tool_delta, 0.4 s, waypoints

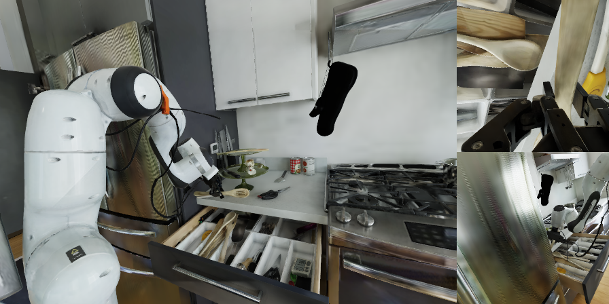R -69 371 896, 35 87 35, 14 -42 90, 22. Camera 431, -2 17 98, 100 9 0

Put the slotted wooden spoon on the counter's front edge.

R501524542500500502478
